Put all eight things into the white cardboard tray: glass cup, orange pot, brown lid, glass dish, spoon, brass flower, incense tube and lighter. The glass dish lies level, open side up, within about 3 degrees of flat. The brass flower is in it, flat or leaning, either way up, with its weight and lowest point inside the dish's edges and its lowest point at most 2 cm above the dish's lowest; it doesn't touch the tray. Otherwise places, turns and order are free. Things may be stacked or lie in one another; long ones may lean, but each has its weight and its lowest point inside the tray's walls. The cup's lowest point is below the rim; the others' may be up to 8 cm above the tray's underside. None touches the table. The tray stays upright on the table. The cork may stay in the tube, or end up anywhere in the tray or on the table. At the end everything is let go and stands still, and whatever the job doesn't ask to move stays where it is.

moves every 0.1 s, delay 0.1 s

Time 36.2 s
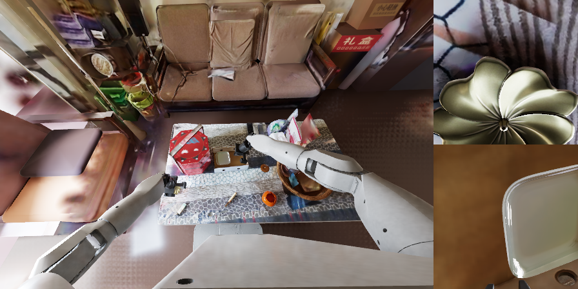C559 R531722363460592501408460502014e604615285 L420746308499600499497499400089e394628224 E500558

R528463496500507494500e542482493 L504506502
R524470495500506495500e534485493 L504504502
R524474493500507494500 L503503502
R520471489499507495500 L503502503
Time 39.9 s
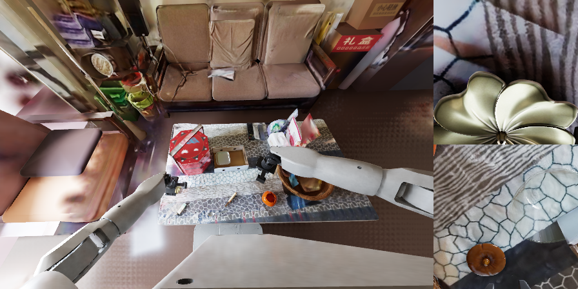C559 R564698322500600501413499549014e645602263 L421747308500600500496500400079e395628224 E500558

hold
hold
R500502500
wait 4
L500494500
L500487500
L503473499500502500500
L505463498500503500500
L517457496500505500500
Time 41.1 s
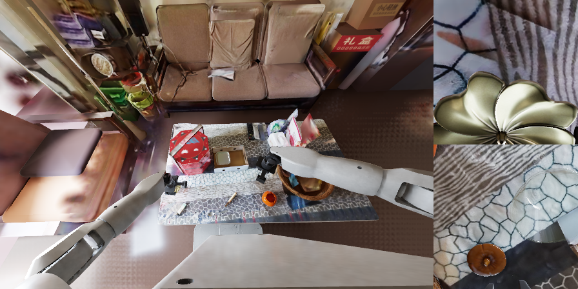C559 R564698322500600501413499549014e645602263 L423738308500600500494500400079e391625223 E500558

L527456496499507500500
L536469495499508500500
L538481495500507499500
L540486496500505499500
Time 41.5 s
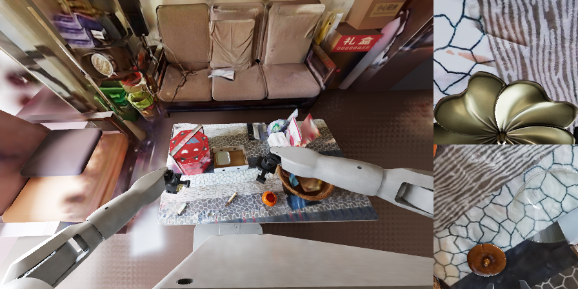C559 R564698322500600501413499549014e645602263 L434725307499600500485500401079e387621223 E500558

L525491498
L529494499500504499500
L534495498500505499500
L541495497500505499500
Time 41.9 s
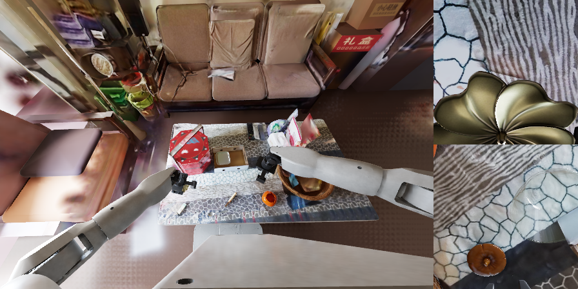C559 R564698322500600501413499549014e645602263 L442723306498600500481499402079e389623224 E500558

L547495498500506498500
L545497500500506499500
L543498501500505499500
L529497502500503499500
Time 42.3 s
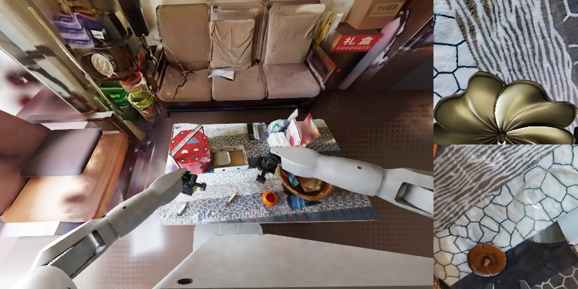C559 R564698322500600501413499549014e645602263 L459722305498600500473499404079e394627228 E500558

L529497505500503499500
L532498507500504500500
L541498510500505499500
L532498506500504498500
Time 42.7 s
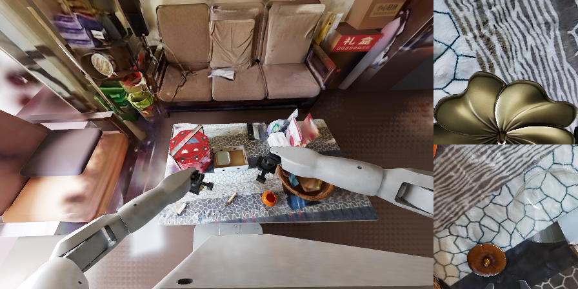C559 R564698322500600501413499549014e645602263 L469722307498600500469499405079e400631232 E500558

L529497511500504499500
L527499516499505500500
L534498522500505500500
L529496516501503499500
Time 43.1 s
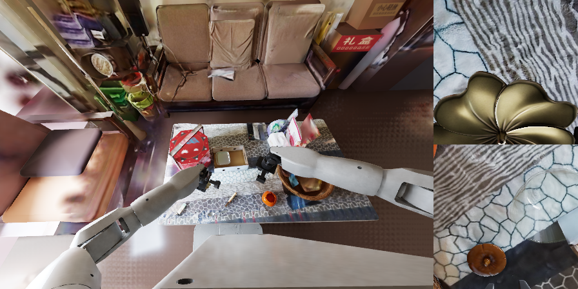C559 R564698322500600501413499549014e645602263 L479723313498600499464499407079e408634238 E500558

L526496517500504498500
L522499522499505499500
L524500528499505500500
L522496521501504499500
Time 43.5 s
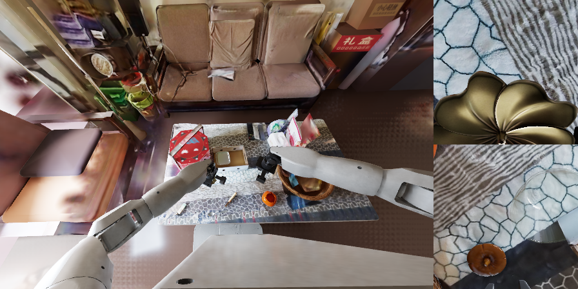C559 R564698322500600501413499549014e645602263 L486723320498600499459498409079e415636245 E500558

L521495523501504499500
L518498527500505500500
L517501532499505501500
L516495524500503499500
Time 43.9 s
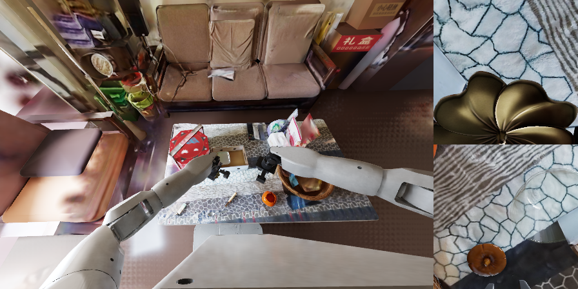C559 R564698322500600501413499549014e645602263 L492724330498600499453498412079e423636253 E500558

L517494526501504499500
L515498530500505499500
L513501535499505500500
L514496525501503499500
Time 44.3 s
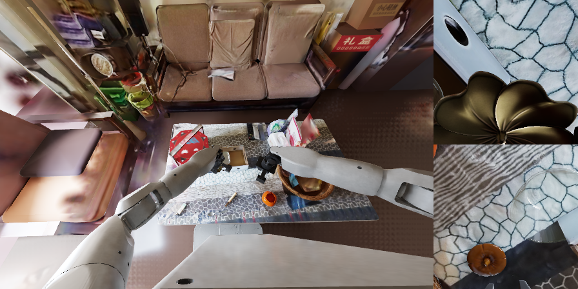C559 R564698322500600501413499549014e645602263 L495723339498600499449498414079e430635260 E500558

L517495526501503499500
L516500529500505499500
L516503530499505500500
L515497524500503499500
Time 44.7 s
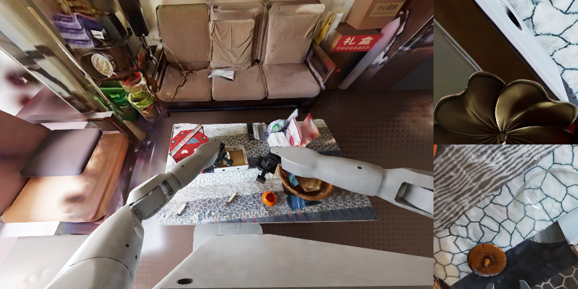C559 R564698322500600501413499549014e645602263 L498724351498600499444498417079e440633268 E500558

L515498520501503499500
L511503516500503499500
L508505514499503500500
L509503512
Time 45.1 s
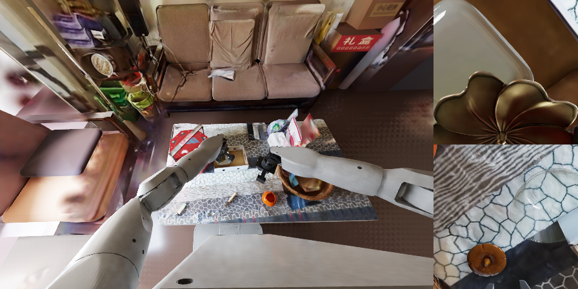C559 R564698322500600501413499549014e645602263 L502725358499600499442499419079e446631273 E500558

L510501511501502500500
L509501509
L508501507500502500500
L507501507
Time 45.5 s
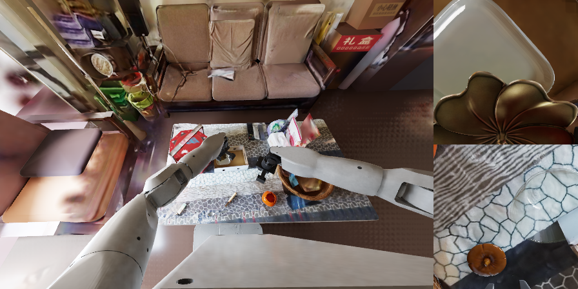C559 R564698322500600501413499549014e645602263 L504726362499600500440499420079e452629276 E500558

L507501508500502499500
L506501507
L506499504
L505498502
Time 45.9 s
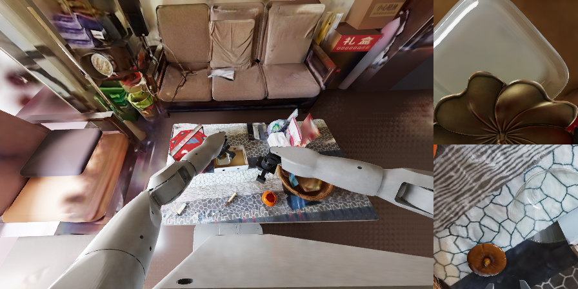C559 R564698322500600501413499549014e645602263 L504727364500600500439500420079e455628278 E500558

L504499500
L504499500
L504499500
L503500500
L502500500
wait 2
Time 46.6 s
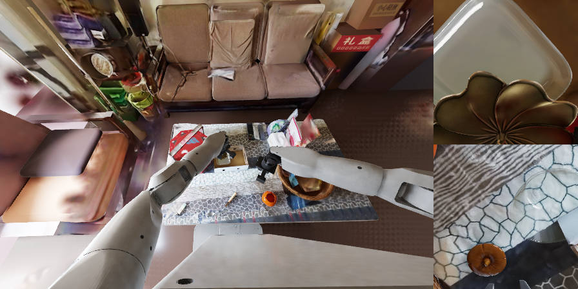C559 R564698322500600501413499549014e645602263 L505726364500600500439500421079e457628278 E500558

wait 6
L504515503500501500500
L507526505500502500500
L511525504
L511520501
